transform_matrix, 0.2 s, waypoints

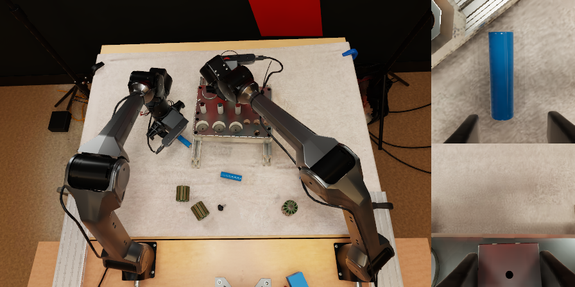R 493 17 109, 58 -11 -81, -4 -99 10, 39. L 372 213 51, -10 -10 -99, -77 63 1, 43. Camera -5 25 870, 38 6 -92, 0 -100 -6
right matrix: 0.814 -0.044 0.579 0.493 0.021 -0.994 -0.105 0.017 0.580 0.098 -0.809 0.109; gripper: 0.039
left matrix: -0.627 -0.772 -0.098 0.372 -0.766 0.635 -0.099 0.213 0.139 0.013 -0.990 0.051; gripper: 0.043

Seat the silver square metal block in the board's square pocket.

right matrix: 0.819 -0.046 0.571 0.494 0.027 -0.993 -0.119 0.018 0.573 0.113 -0.812 0.096; gripper: 0.000
left matrix: -0.640 -0.761 -0.100 0.375 -0.754 0.648 -0.106 0.205 0.145 0.008 -0.989 0.026; gripper: 0.042
